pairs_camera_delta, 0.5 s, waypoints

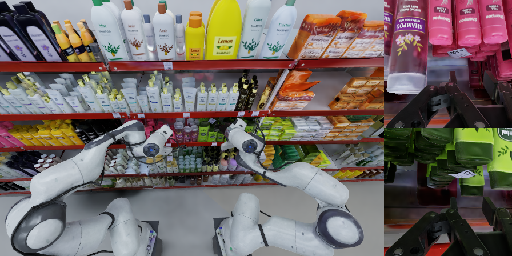R 177 -29 981, -23 -33 91, -96 21 -17, 39. L -187 16 993, -1 -24 97, -100 -2 -2, 42. Camera 1276, 1 -66 -75

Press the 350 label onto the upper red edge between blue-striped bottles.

R: position x=-8 y=-19 z=+44 rotation rx=+3.1 ry=-5.6 rz=-4.4 grip=-25 | L: position x=+3 y=-23 z=+48 rotation rx=+3.6 ry=-2.8 rz=-5.4 grip=+18
